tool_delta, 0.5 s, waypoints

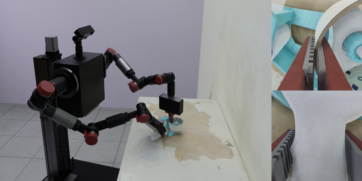R 146 848 1578, 40 79 47, 63 14 -77, 37. L 214 793 1640, 5 99 13, 79 4 -61, 2. Base. Head 0 50. Camera 869, 0 34 94, 100 0 0

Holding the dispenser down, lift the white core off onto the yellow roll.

R502498499500499500463 L500500440499500501498 B500500500 E500499
